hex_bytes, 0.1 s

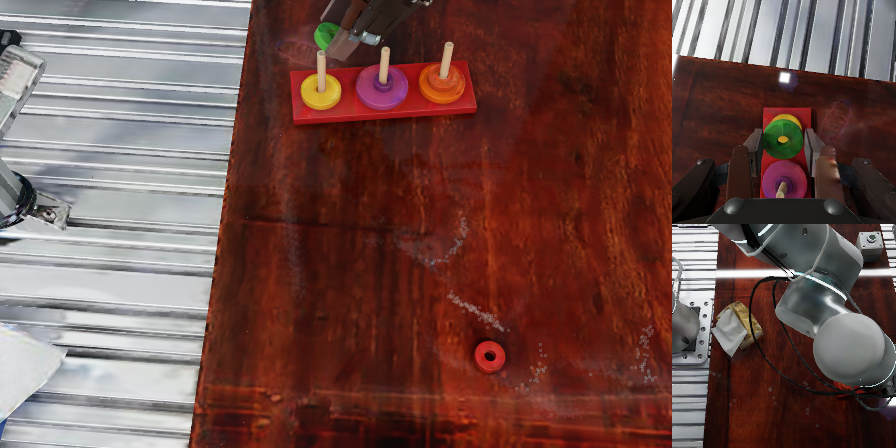R 5 462 429, -47 88 -11, -11 6 99, 35. Camera 557, 0 89 45, 100 -1 0

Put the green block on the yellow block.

7FA80281E800800800FFF
